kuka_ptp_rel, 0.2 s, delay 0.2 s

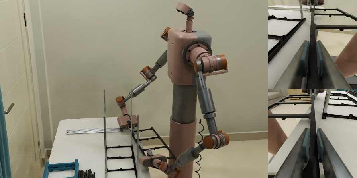R joints 125 -73 -144 -44 -62 -71 66, 332 -114 29, -17 91 -37, 98 19 1, 11. L joints -81 -58 144 -71 38 -38 -36, 274 183 26, 18 -91 -36, -98 -19 1, 11. Camera 523 1774 1061, -10 -93 -34, -99 11 0

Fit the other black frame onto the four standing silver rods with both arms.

R: PTP_REL {A1 -1.09, A2 4.76, A3 1.32, A4 -13.78, A5 -2.47, A6 3.67, A7 10.51}
R: GRIP(0.0)
L: PTP_REL {A1 -1.81, A2 6.57, A3 2.25, A4 -9.36, A5 1.03, A6 3.12, A7 -5.44}
L: GRIP(0.0)
